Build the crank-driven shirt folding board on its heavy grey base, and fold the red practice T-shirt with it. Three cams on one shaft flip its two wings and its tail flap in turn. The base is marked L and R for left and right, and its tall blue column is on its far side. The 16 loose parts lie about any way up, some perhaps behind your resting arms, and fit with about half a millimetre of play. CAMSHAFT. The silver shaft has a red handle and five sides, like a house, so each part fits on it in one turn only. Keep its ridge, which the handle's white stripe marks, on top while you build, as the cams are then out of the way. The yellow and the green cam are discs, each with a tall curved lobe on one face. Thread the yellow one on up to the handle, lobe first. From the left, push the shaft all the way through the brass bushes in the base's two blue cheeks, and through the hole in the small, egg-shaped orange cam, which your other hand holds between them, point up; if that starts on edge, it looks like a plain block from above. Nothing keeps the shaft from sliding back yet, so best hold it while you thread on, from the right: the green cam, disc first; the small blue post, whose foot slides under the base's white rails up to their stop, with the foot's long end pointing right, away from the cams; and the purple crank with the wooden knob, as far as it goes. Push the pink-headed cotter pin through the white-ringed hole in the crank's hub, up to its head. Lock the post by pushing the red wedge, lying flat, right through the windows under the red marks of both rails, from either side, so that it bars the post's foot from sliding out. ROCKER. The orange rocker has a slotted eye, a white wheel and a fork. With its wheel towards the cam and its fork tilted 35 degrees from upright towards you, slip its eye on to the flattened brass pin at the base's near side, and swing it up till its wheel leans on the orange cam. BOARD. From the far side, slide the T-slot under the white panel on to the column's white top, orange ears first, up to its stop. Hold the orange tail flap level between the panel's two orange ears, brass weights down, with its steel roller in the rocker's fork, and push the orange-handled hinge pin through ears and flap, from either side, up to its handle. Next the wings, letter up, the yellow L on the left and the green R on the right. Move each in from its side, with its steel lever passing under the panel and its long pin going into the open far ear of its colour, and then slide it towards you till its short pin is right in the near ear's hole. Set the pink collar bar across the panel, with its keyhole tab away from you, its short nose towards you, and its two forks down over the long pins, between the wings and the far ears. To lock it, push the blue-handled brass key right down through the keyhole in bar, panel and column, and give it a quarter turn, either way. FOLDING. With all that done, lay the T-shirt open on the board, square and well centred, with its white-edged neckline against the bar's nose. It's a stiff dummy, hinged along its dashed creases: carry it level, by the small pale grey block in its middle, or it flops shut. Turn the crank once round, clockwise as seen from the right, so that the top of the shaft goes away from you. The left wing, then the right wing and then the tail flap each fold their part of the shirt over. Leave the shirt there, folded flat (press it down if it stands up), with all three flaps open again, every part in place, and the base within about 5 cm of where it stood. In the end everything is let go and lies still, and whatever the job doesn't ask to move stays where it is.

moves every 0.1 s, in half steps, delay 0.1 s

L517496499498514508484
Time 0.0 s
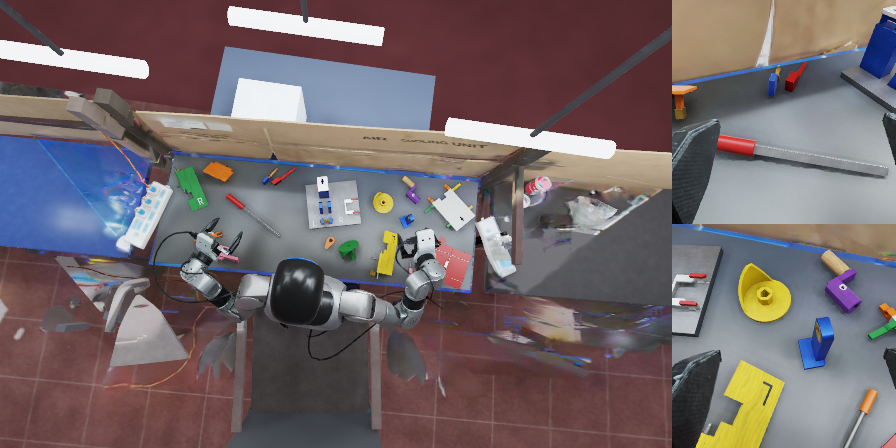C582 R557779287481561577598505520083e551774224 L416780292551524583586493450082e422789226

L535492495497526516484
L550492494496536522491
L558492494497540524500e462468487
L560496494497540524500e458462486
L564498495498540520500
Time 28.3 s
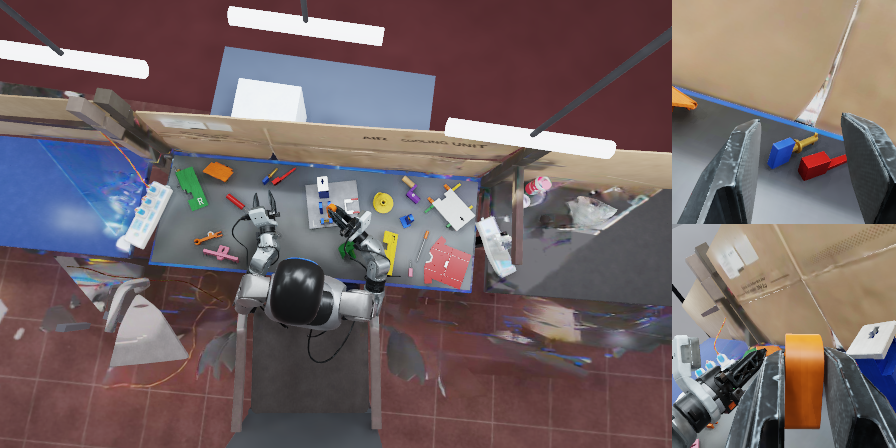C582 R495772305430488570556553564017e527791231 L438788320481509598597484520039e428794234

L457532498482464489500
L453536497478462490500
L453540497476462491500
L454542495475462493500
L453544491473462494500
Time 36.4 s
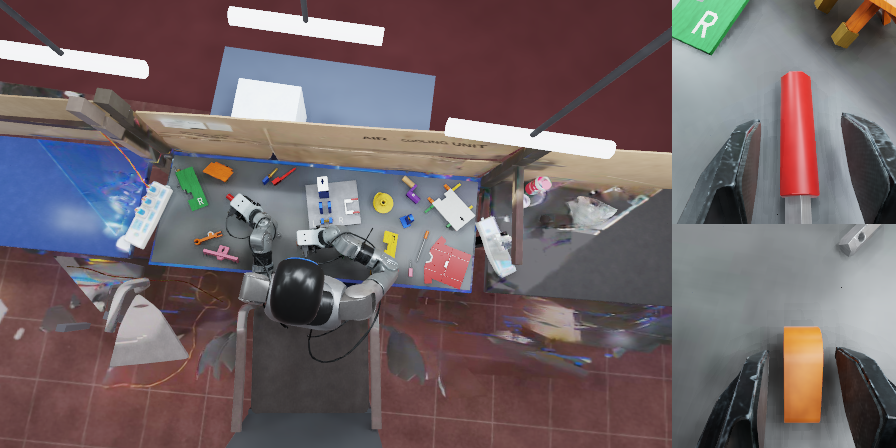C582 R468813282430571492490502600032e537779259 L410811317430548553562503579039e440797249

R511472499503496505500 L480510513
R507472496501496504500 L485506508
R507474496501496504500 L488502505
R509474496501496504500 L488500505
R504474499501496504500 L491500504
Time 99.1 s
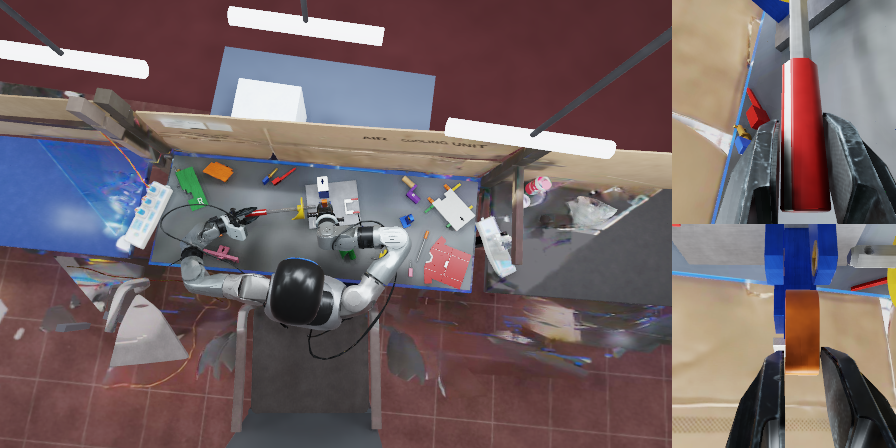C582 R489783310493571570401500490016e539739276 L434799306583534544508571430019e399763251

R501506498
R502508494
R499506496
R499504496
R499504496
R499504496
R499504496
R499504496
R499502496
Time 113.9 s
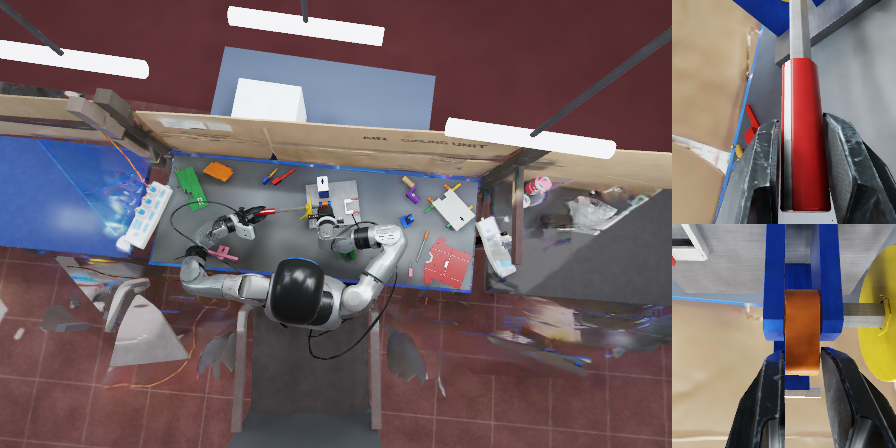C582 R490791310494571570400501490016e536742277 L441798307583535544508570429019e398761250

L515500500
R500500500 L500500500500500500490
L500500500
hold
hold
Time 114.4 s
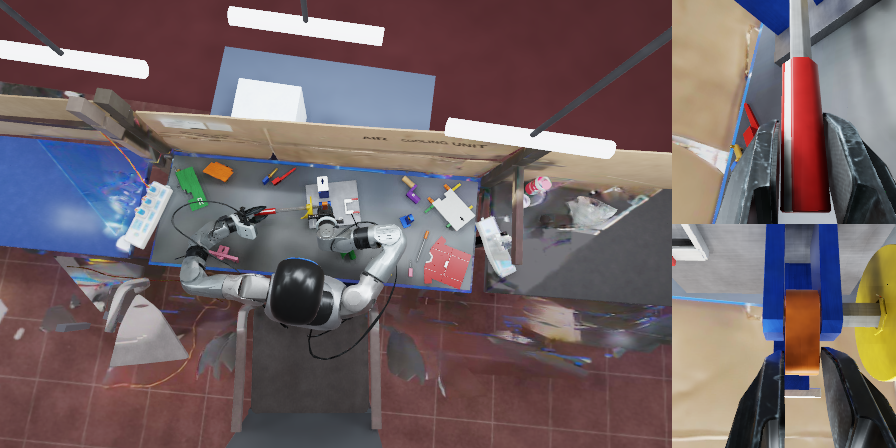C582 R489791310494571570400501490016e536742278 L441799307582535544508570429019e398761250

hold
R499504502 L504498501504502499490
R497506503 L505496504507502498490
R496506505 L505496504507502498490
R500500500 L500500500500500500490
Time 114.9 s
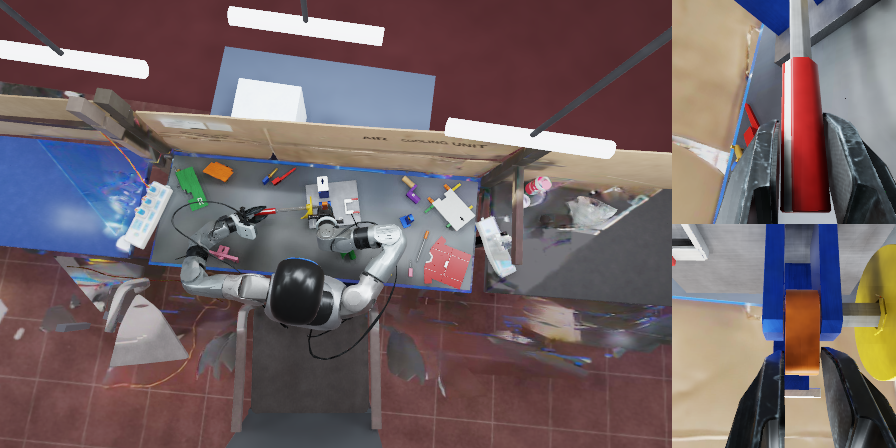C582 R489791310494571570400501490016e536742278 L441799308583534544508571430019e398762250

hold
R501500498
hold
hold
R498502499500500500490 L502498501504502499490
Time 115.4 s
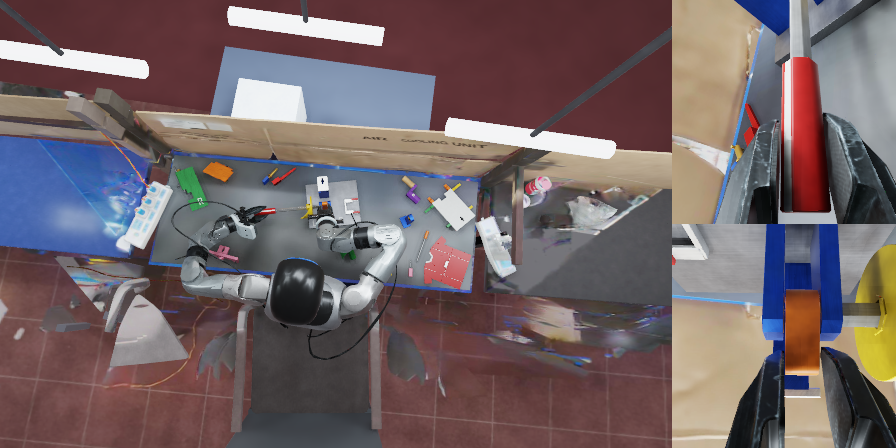C582 R489791310494571570401501490016e536742278 L441799308583535544508570430019e398762250

R495506503 L506498502507502498490
R495506503 L504498501506502500490
R496502499 L504498501
R500500500 L500500500500500500490
hold
hold
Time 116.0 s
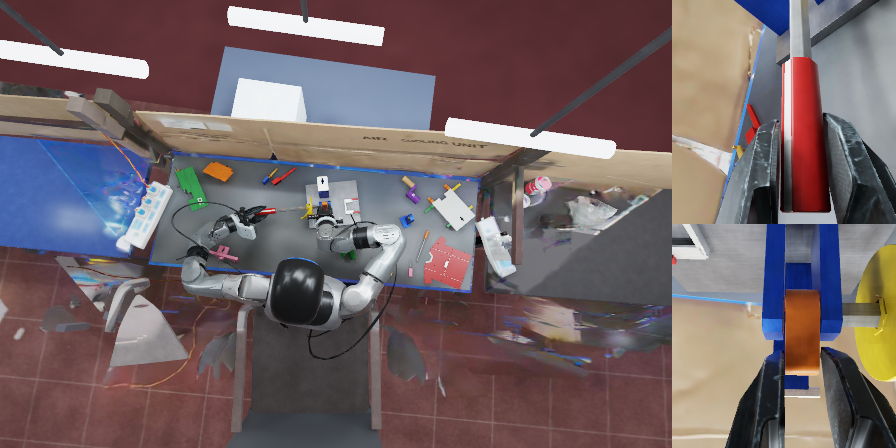C582 R489791310494571570400501490016e536742278 L441799308583534545508572431019e398763250

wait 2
L496500501
L494502500
L494500498498500501490
L495496496
L494496498
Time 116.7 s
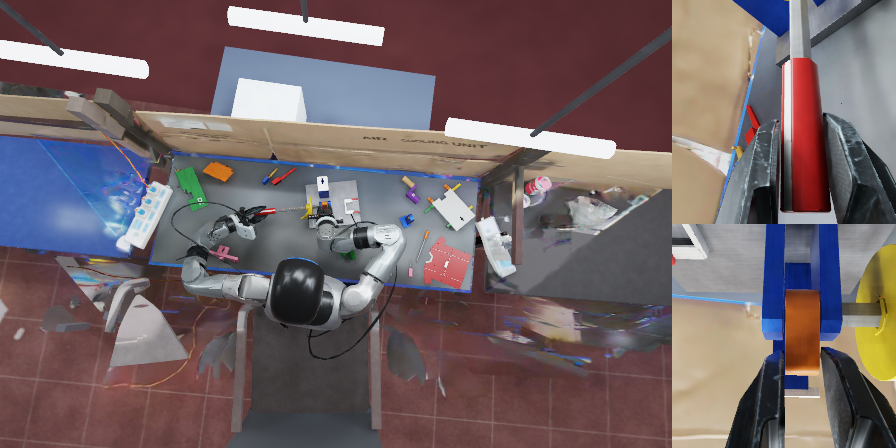C582 R489791310494571570401501490016e536742278 L441799307583534544508571430019e398763250

hold
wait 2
R501498498 L502500501
R501498498499502502490 L506498502
L508500500
L512500501
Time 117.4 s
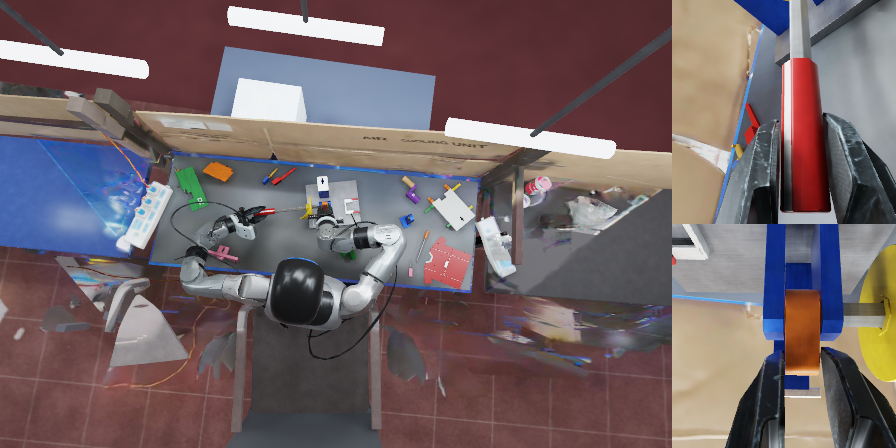C582 R490791310494571570400501491016e536742278 L441798307583535544508570429019e398762250

L512500501
L510500503
L510500503
L506500502
Re498490501 L504500501
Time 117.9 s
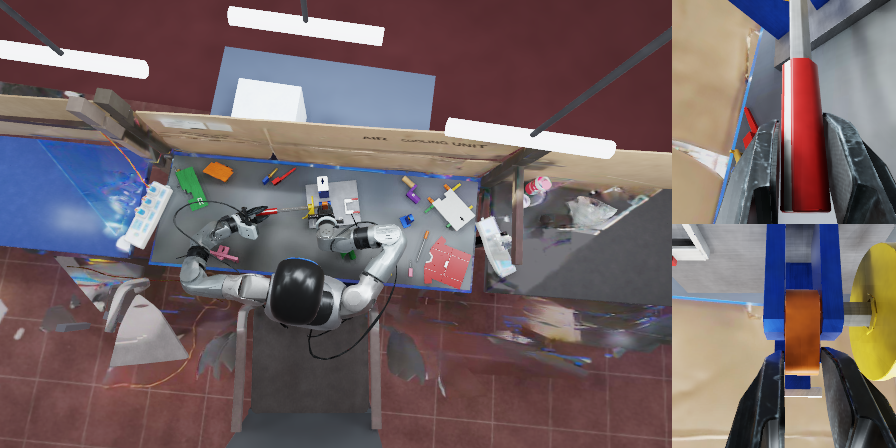C582 R490791310494571570400500491016e536742278 L443798307583535544508570429019e398761250

Re498490501
hold
hold
hold
hold
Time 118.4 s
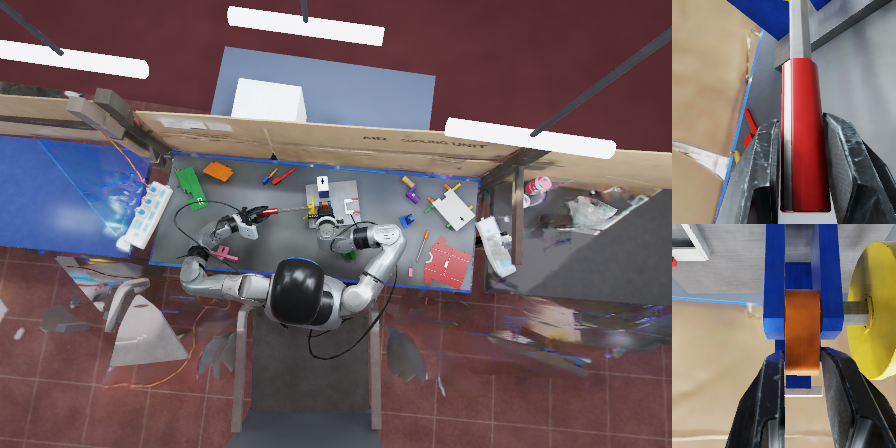C582 R490791310494571570400500491016e536741278 L443798307583535544508570430019e398761250

hold
hold
R498500499500500500517
R498498499500500500517
R498484499500500500513
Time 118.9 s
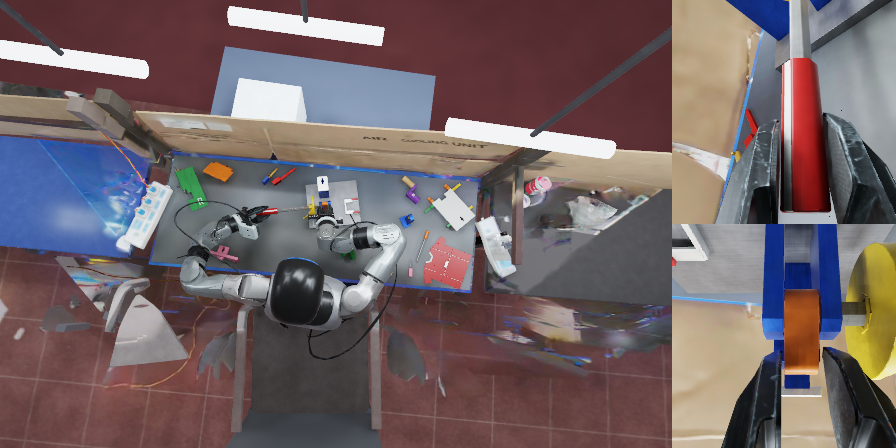C582 R489791310494571570400500491030e536740278 L443798307583535544508571430019e398761250

R500468500
R500450500
R500442500
R501462498
R501484498
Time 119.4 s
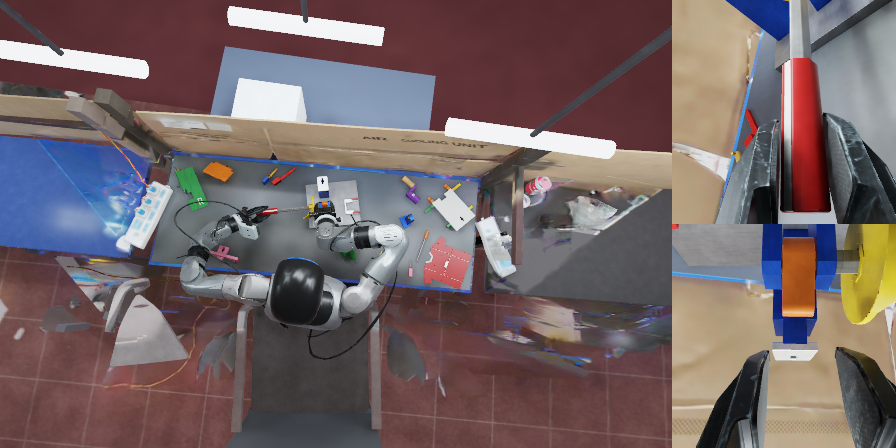C582 R489782311494570571400500491032e536735277 L443798307583535544508571430019e398761250

hold
hold
hold
hold
hold
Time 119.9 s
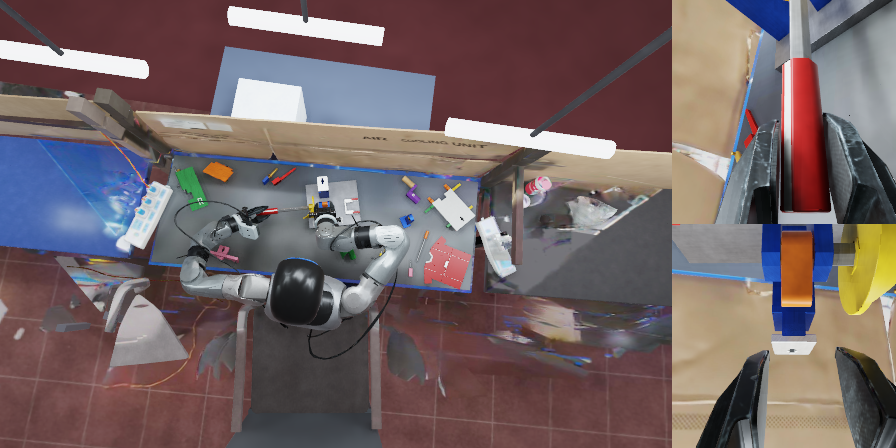C582 R489782310493571570400500490032e537734276 L443798307583535544508571430019e398761250

hold
L502500501
L506500502
L508500500
L508500500
L506500500
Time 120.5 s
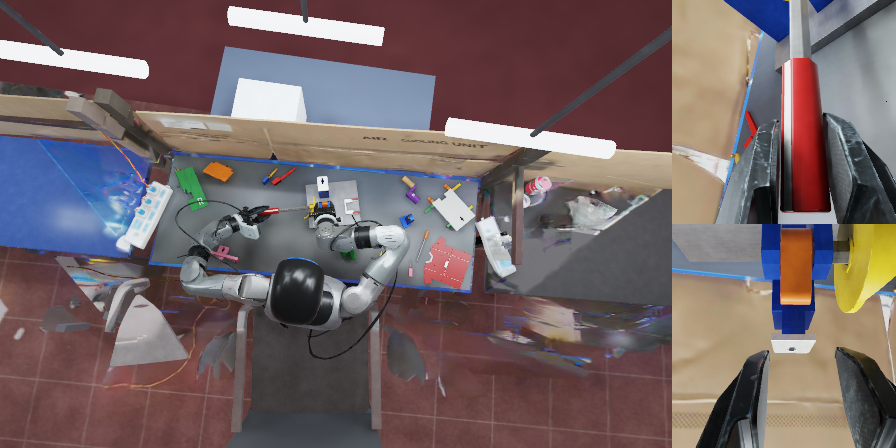C582 R489781310493571570400500490032e537734276 L444798308583535544508571430019e398761250

L506500500
L506500500
L506500500
L506500500
L506500500
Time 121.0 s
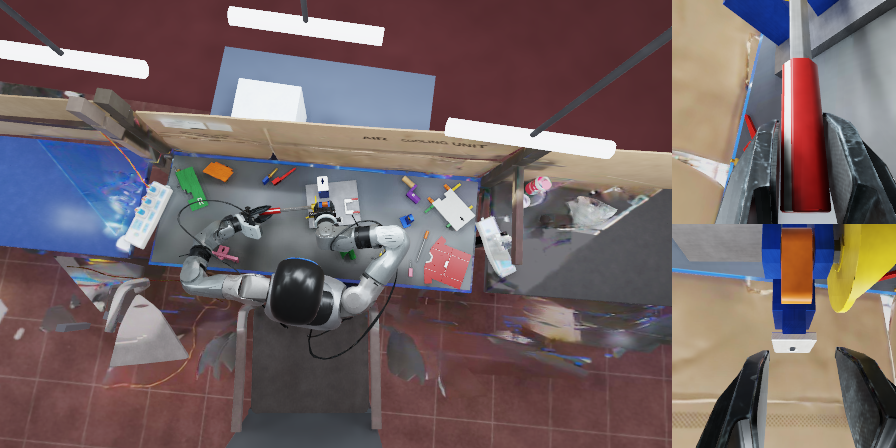C582 R489781310493571570400500491032e537734276 L445798308583535544508571430019e398762250

L508500500
L510500501
L510502501
L512502501
L512500501
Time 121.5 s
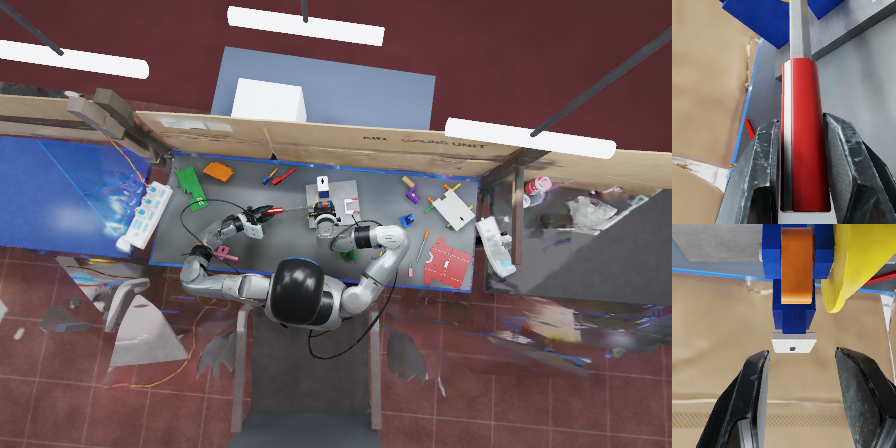C582 R489781310493571570400500491032e537734276 L447798308583535544508571430019e398762250

L512500501
L512500501
L512500501
L513502499
L513502499
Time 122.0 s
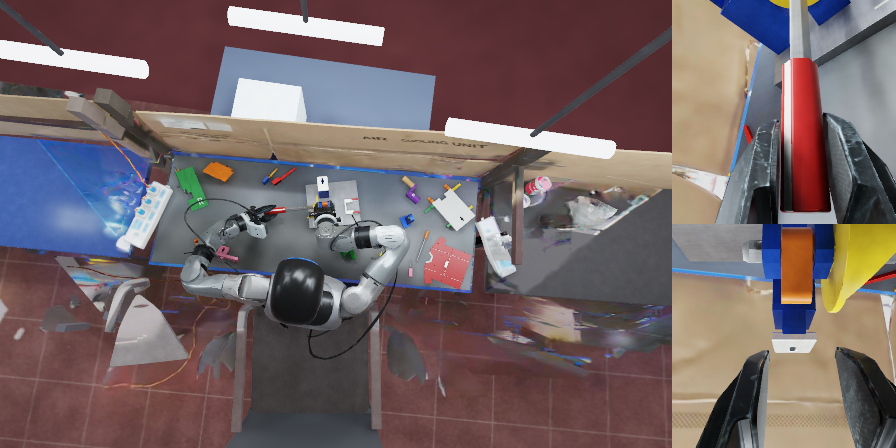C582 R489781310493571570400500491032e537734276 L450798308583535544508571430019e398762251

L513500499
L512500501
L512500501
L512500501
L513500499
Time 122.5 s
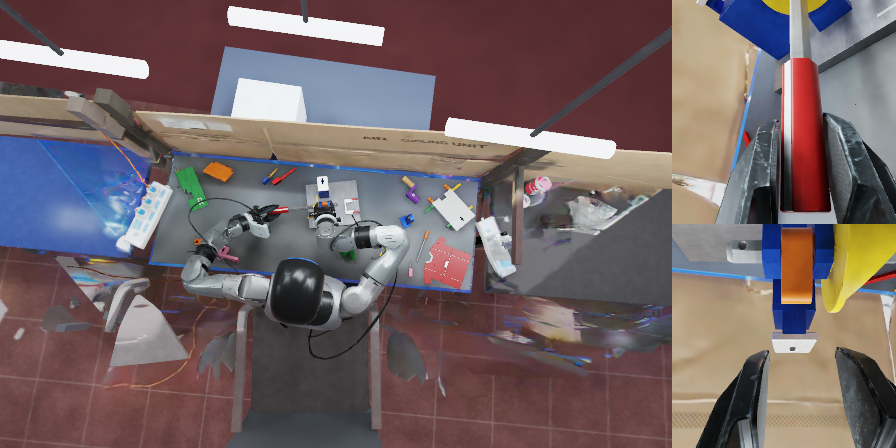C582 R489781310493571570400500491032e537734276 L452798309583535544508571430019e398763251

L515500500
L515500500
L514500502
L512500501
L512502501
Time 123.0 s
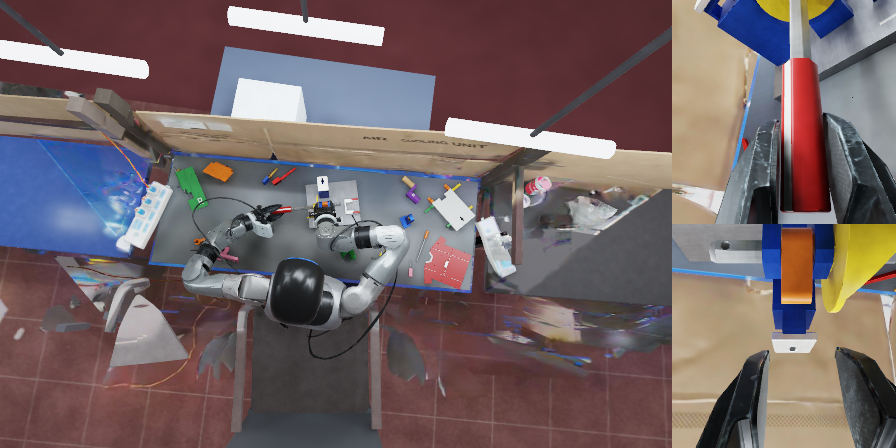C582 R489781310493571570400500491032e537734276 L455798309583535544508571430019e399763251

L513500499
L515500500
L515500500
L514500502
L512500501
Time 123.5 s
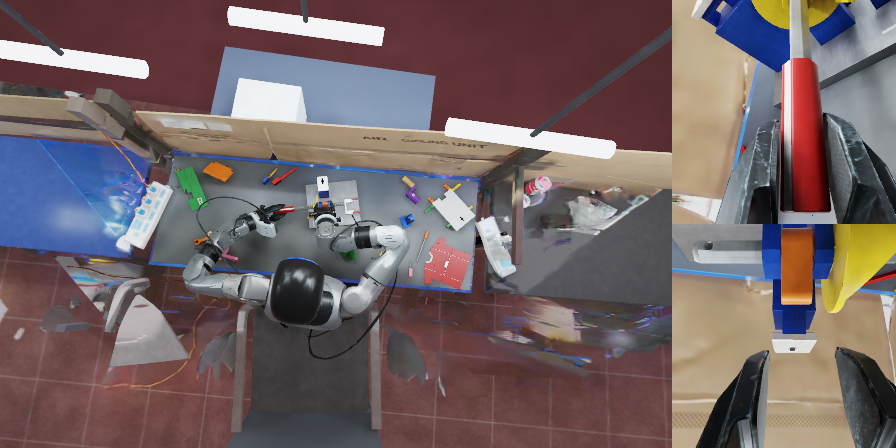C582 R489781310493571570400500491032e537734276 L457798309583535544508571430019e399764252

L513500499
L513500499
L515500500
L515500500
L515500500
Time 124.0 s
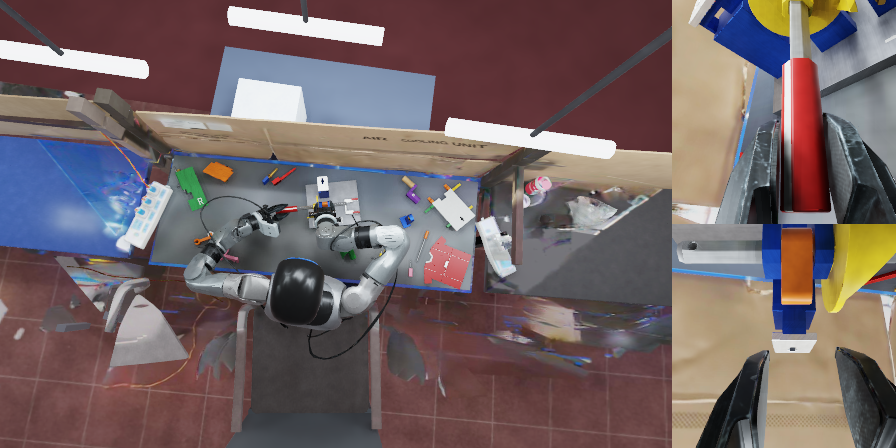C582 R489781310493571570400500491032e537734276 L460798309583535544508571430019e399765252

L512500501
L513500499
L515500500
L515500500
L515500500
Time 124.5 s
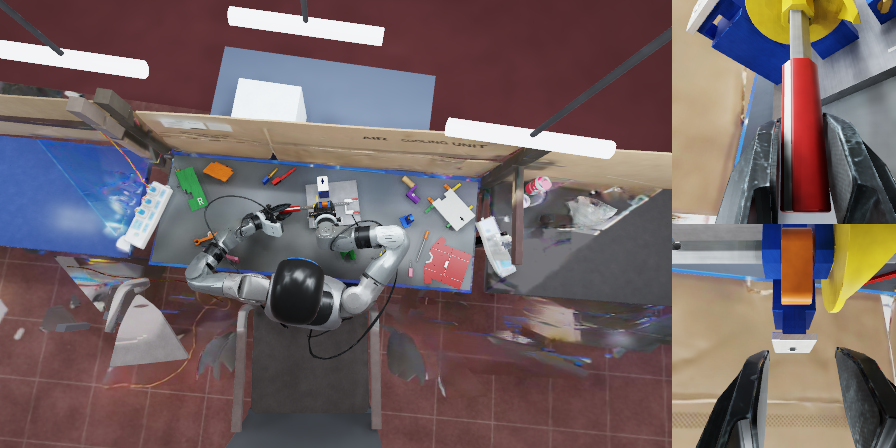C582 R489781310493571570400500491032e537734276 L462798310583535544508571430019e400766253

L515500500
L515500500
L515500500
L513500499
L513500499
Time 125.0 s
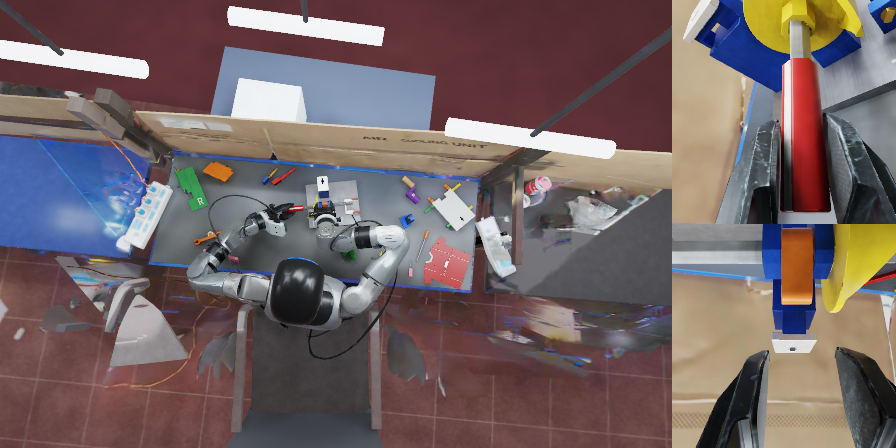C582 R489781310493571570400500491032e537734276 L465798310583535544508571430019e401768253

L515500500
L515500500
L515500500
L515500500
L515500500
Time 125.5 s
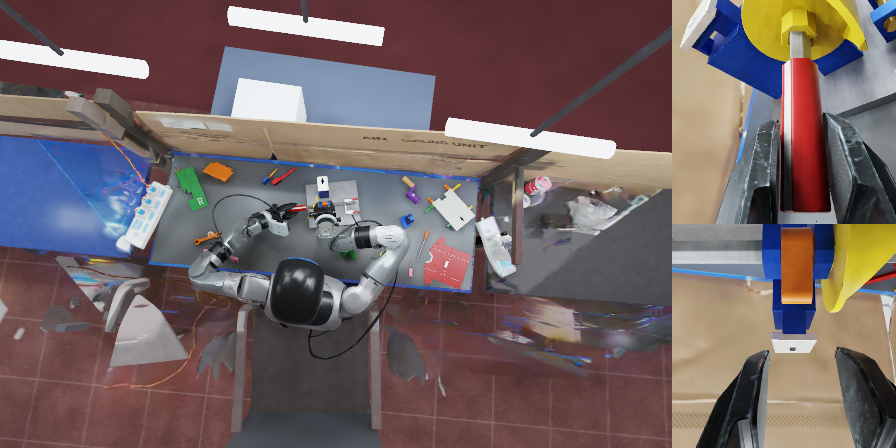C582 R489781310493571570400500491032e537734276 L467798310583535544508570430019e401769254

L515500500
L515500500
L515500500
L513500499
L515500500
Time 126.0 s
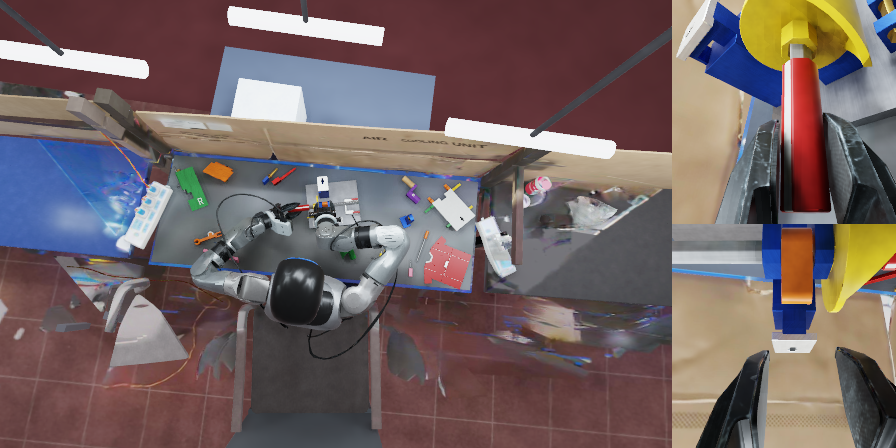C582 R489781310493571570400500491032e537734276 L469798310583535544508570430019e402770255

L515500500
L513500499
L511498499
L511500499
L508500500
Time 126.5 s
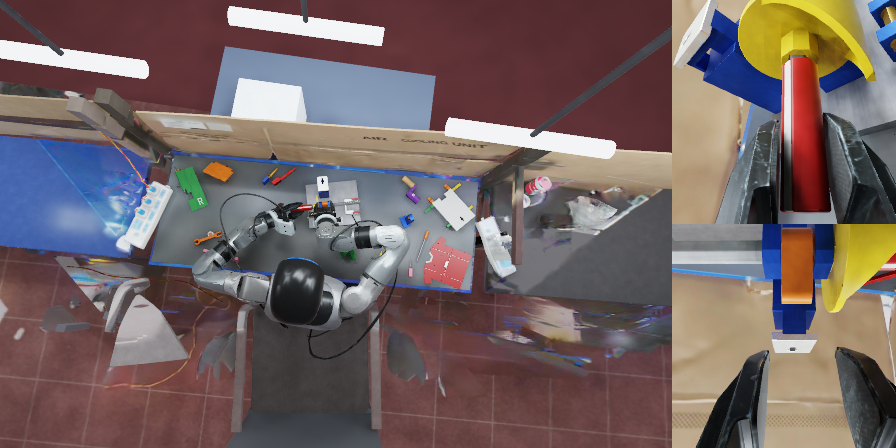C582 R489781310493571570400500491032e537734276 L471798311583535544508570430019e403771256

L508500500
L507498498
L507498498502502499490
L507496498
L507496496502504499490
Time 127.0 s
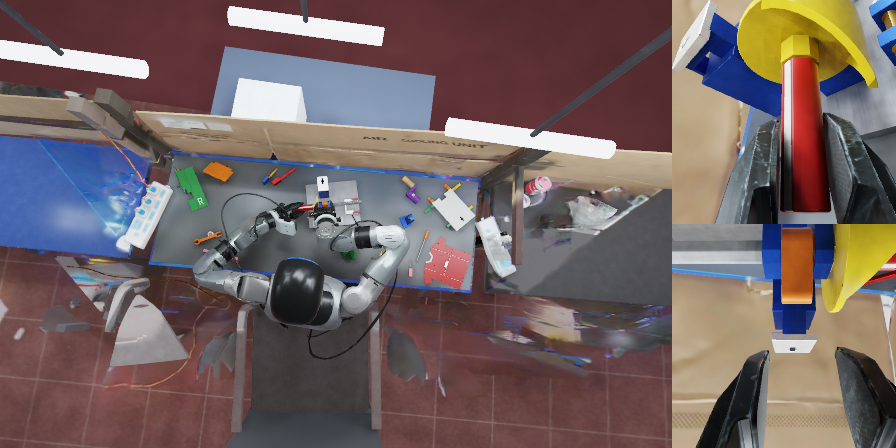C582 R489781310493571570400500491032e537734276 L472798311583534544509570429019e403772256

L507496496
L507496498
L503498497
L501500498500500500490
hold
